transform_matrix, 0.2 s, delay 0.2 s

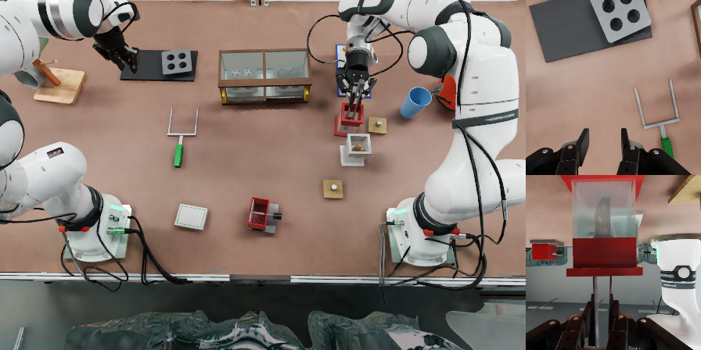R 371 -323 149, -99 11 -13, -11 -99 -1, 27. L 427 415 241, 0 0 -100, -25 -97 0, 41. Camera -234 -27 1034, 36 1 -93, 1 -100 -1
right matrix: 0.129 -0.108 -0.986 0.371 -0.009 -0.994 0.107 -0.323 -0.992 -0.005 -0.129 0.149; gripper: 0.027
left matrix: 0.968 -0.250 0.000 0.427 -0.250 -0.968 0.004 0.415 -0.001 -0.004 -1.000 0.241; gripper: 0.041

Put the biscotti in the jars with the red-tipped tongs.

right matrix: 0.129 -0.109 -0.986 0.371 -0.009 -0.994 0.109 -0.325 -0.992 -0.005 -0.129 0.149; gripper: 0.032
left matrix: 0.968 -0.250 0.001 0.427 -0.250 -0.968 0.005 0.416 -0.001 -0.005 -1.000 0.241; gripper: 0.040
